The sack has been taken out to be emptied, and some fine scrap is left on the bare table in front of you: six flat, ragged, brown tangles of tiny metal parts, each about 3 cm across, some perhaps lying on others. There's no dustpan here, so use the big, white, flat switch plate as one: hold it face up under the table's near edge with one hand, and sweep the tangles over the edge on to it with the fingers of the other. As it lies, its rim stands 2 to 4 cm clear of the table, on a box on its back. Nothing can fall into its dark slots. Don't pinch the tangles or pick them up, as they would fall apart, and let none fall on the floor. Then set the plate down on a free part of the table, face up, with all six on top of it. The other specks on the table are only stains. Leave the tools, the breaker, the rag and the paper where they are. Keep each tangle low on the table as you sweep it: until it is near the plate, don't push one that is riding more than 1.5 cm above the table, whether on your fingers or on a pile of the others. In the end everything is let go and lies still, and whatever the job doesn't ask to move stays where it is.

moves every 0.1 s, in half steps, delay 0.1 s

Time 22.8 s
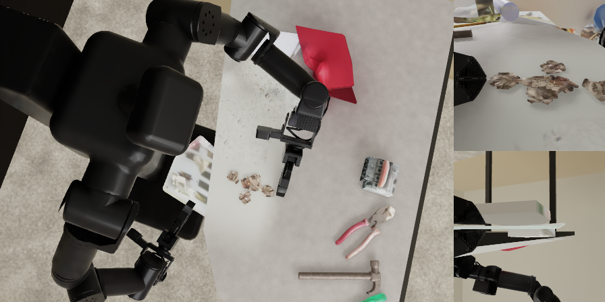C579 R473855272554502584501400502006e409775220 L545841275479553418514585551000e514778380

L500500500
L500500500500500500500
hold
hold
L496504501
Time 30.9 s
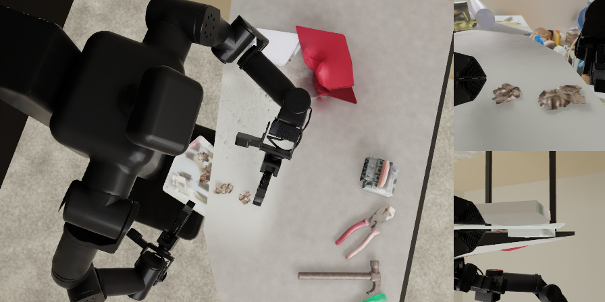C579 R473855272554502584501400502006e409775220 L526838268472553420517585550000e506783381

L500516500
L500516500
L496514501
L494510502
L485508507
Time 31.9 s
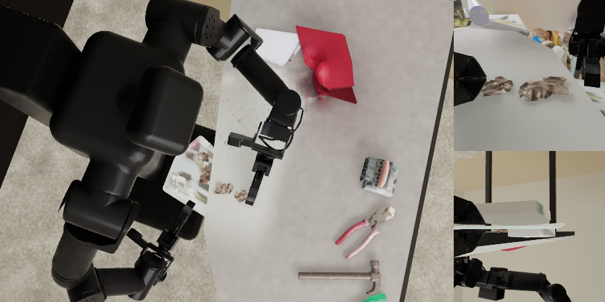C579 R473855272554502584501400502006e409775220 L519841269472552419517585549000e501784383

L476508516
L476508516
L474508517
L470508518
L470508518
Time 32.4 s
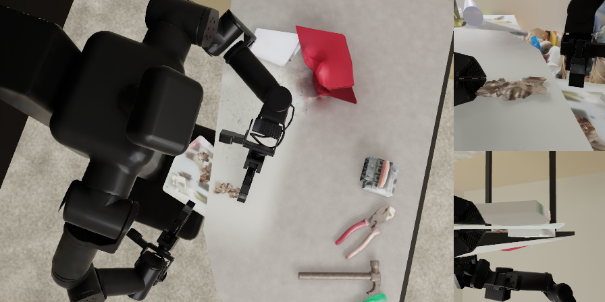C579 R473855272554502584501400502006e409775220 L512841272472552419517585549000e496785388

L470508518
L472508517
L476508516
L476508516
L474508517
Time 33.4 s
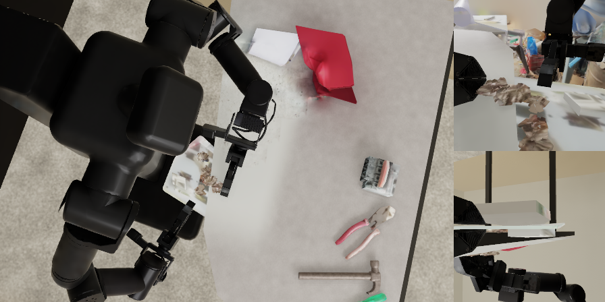C579 R473855272554502584501400502006e409775220 L498841276472552419517585549000e486784395

L476508516
L472508517
L470508518
L470508518
L472508517
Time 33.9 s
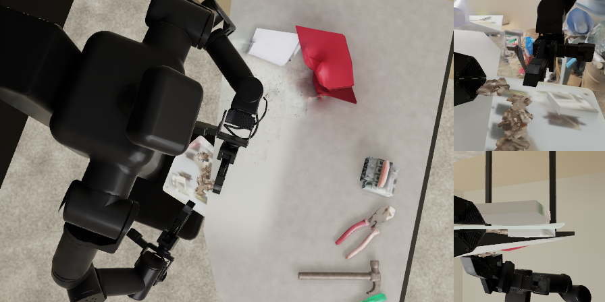C579 R473855272554502584501400502006e409775220 L492841279472552419517585549000e481783399

L474508517
L475508514
L483508512
L483498514
L483488514
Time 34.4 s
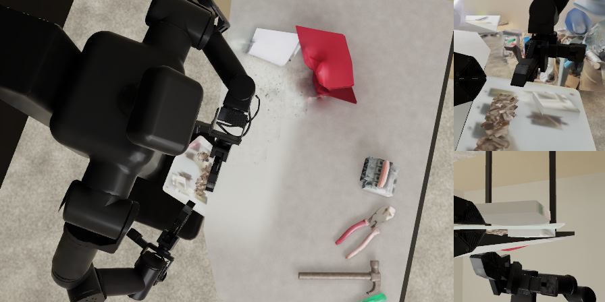C579 R473855272554502584501400502006e409775220 L487841281472553420517585550000e478782402

L490464509
L501446504
L505464503
L503490503
L501504504
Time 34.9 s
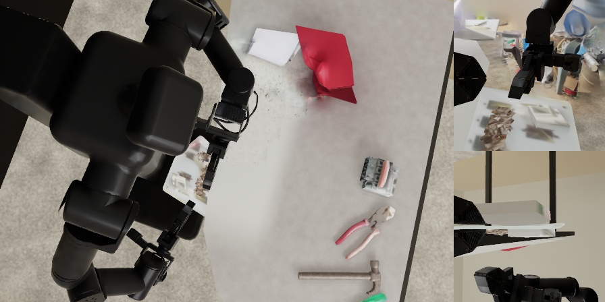C579 R473855272554502584501400502006e409775220 L486833281472553420517585550000e477781404

L503502503
L503502503
hold
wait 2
L508500506500498500500e497498505
L528500523501492502500e494492514
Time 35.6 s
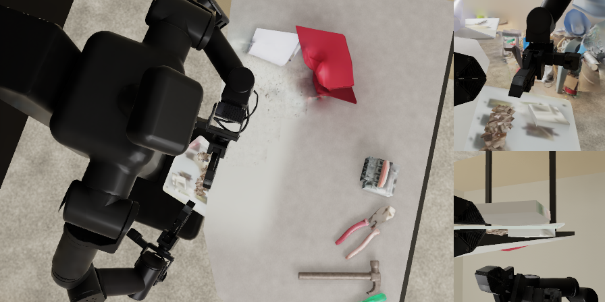C579 R473855272554502584501400502006e409775220 L486834282473553420517585550000e476779406

L556498545500482506500e487482527
L581498571502476508500e481472541
L596498594504472505500e479462548
L610490610503468503500e477454555
L611480622505468503500e478448557
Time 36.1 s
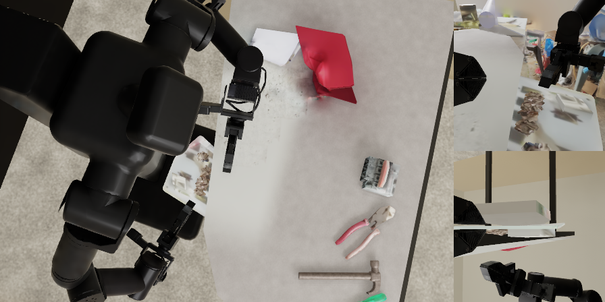C579 R473855272554502584501400502006e409775220 L505831297486552416504585552000e473774413

L608472626504470499500e481444554
L600462620503472495500e484442551
L586458609505476494500e486444544
L570456591503482495500e492452536
L550462568501488496500e496464526
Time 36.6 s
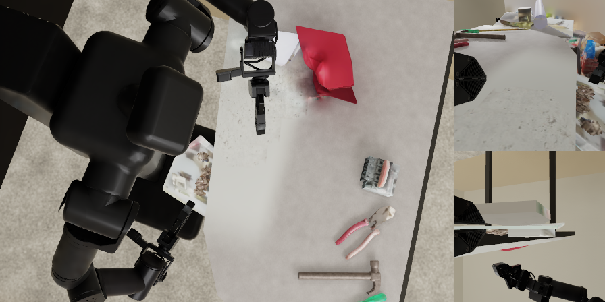C579 R473855272554502584501400502006e409775220 L532820327509553416492585552000e469761425

L530478541501494497500e498476515
L509492516e500490506
hold
hold
hold
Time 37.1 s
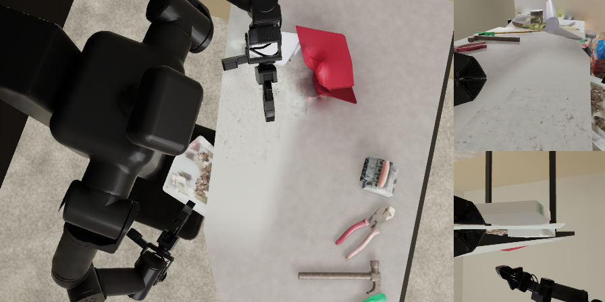C579 R473855272554502584501400502006e408775220 L536817332512553416492585552000e469757428

hold
R480502502
R458504505
R438508509
R432508509
R436492509
R444476507
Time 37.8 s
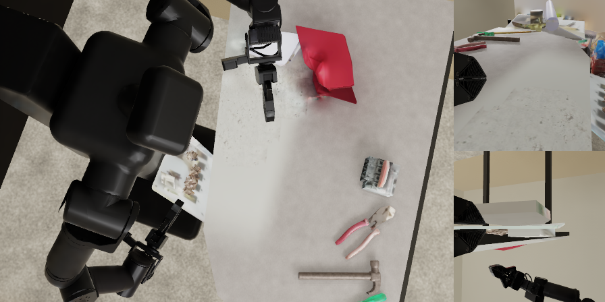C579 R462855273554501584500400502006e403772220 L536817332512553416492585552000e469757428

R470440503
R488416502
R496402501
R490404503e477414440
R507408502e494418441
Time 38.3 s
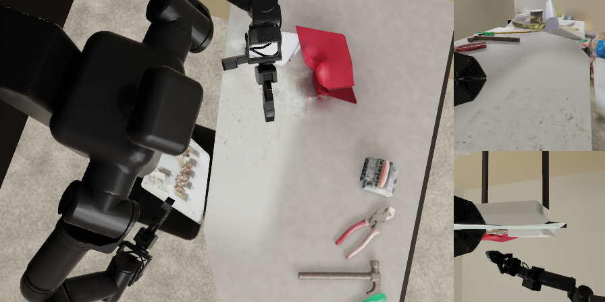C579 R458836273555502584500400502006e394757211 L536817332512553416492585552000e469757428

R519412500
R544440499
R559468494498498501495
R556482493
R564488491
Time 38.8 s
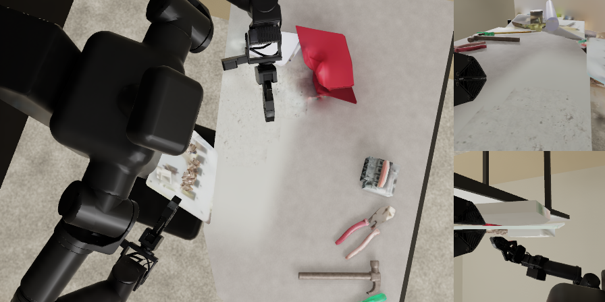C579 R468823273554503584502400502006e396748203 L536817332512553416492585552000e469757428

R571498493
R570498491497502499495
R568500491
R571500493
R568498491
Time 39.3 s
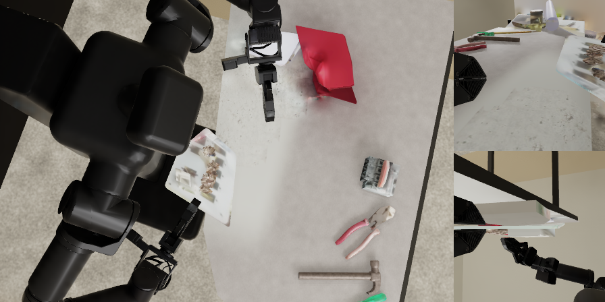C579 R483824271554505584503400503006e401754203 L536817332512553416492585552000e469757428

R570498491499500498495
R575500491
R570496491497500499495
R572496490
R575498491
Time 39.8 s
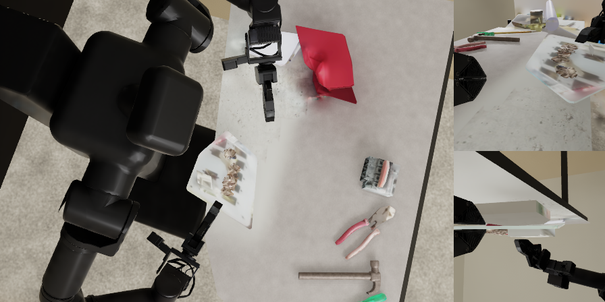C579 R498824269553506585503400505006e409761205 L536817332512553416492585552000e469757428

R569496493
R567498492500502500495
R561502494
R556498493498500501495
R534496496
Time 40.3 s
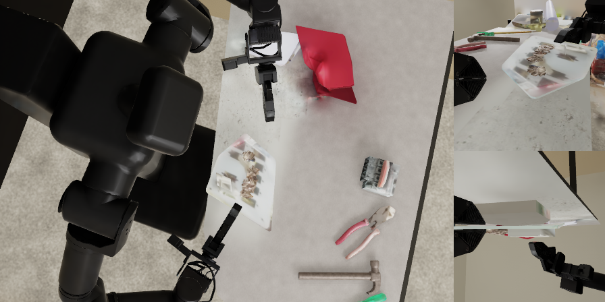C579 R514825267553508584505400506006e419768207 L536817332512553416492585552000e469757428

R524504497498502501495
R521514500497502503495
R521514500497500503495
R515512500497500503495
R509512501
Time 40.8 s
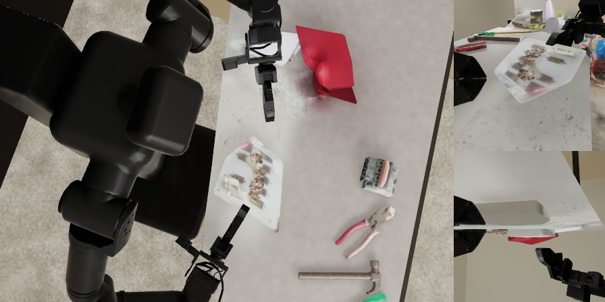C579 R518828266553512584507401509006e424769207 L536817332512553416492585552000e469757428

R505512503499500503495
R504510501497500503495
R506510500
R504504501499500503495
R504504501
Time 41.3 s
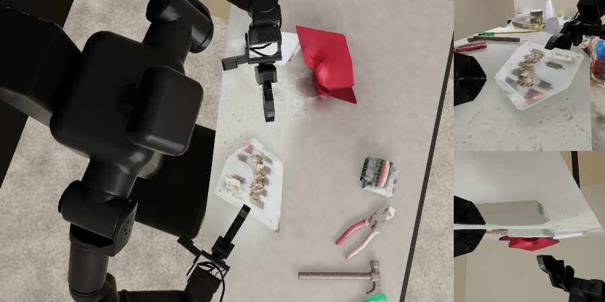C579 R518831267553515583510401511006e425770208 L536817332512553416492585552000e469757428

R502506499
R502506499
R502504499
R503504501
R503504501
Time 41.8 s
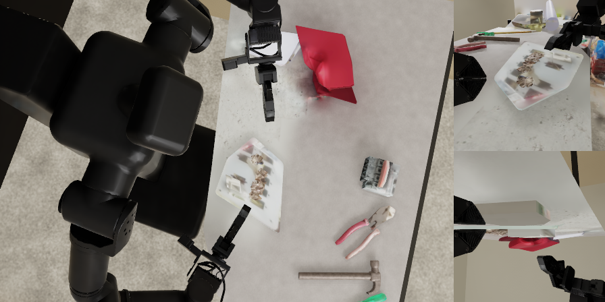C579 R519831267553515583510401511006e425770208 L536817332512553416492585552000e469757428

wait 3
R500502500500500500515
R500502500500500500515
R500498500500500500512
R500498500500500500505
hold
hold
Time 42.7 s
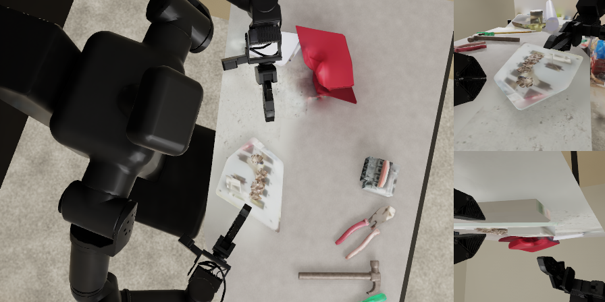C579 R519832267553515583510401511019e425769207 L536817332512553416492585552000e469757428

hold
R487496479
R475492460
R467482447500500500527
R464474446500500500527
R469444453500500500520
R474416464500500500507
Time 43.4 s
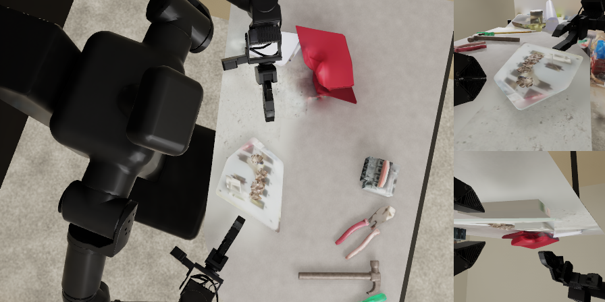C579 R512824255554514583510401510044e420762202 L536817332512553416492585552000e469757428

R477416474
R478428477
R486462490
R492492496
R495502504
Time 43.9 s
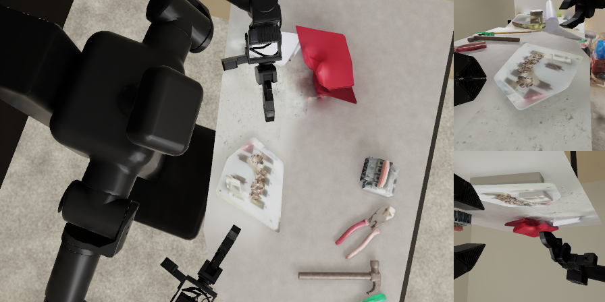C579 R509810251554514583509401511045e415752196 L536817332512553416492585552000e469757428

hold
hold
hold
hold
hold
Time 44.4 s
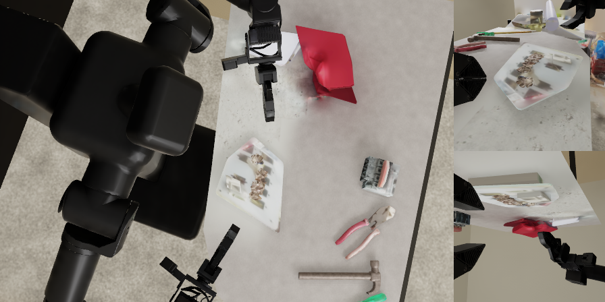C579 R509810251553514583509401511045e414752196 L536817332512553416492585552000e469757428

hold
hold
hold
hold
hold
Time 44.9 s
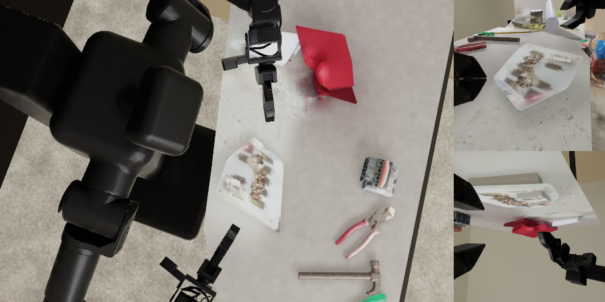C579 R509810251553514583509401511045e414752196 L536817332512553416492585552000e469757428

hold
hold
hold
hold
hold
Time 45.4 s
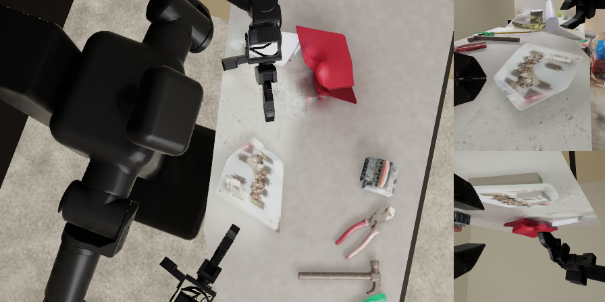C579 R509810251553514583509401511045e414752196 L536817332512553416492585552000e469757428

done
